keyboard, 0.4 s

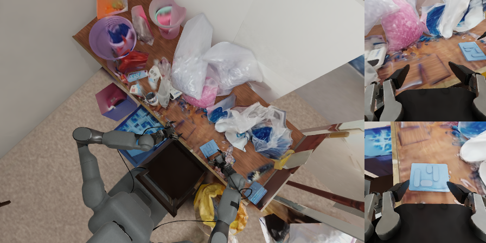R 229 1393 -28, -35 75 56, 85 0 52, 94. L -15 1315 151, 66 65 38, 50 0 -86, 93. Camera 1436, 1 99 15, 100 -1 0

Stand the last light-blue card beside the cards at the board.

R> a8 f7 w9 i2 e1 j1 L> a8 f3 w6
